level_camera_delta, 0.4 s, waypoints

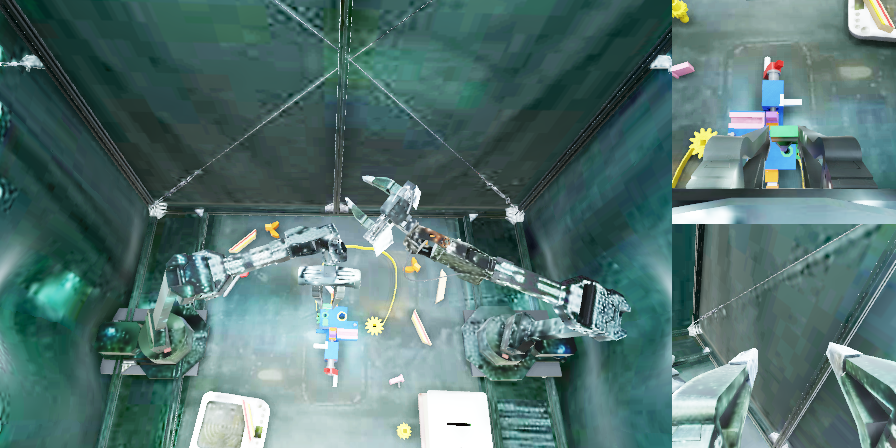R 67 772 459, -76 3 65, 61 -33 72, 49. L -1 1032 284, -4 86 -51, -100 -1 5, 21. Camera 1231, 2 90 44, 100 -2 0

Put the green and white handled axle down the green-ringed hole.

R473523453472519507501 L490539511486498501479
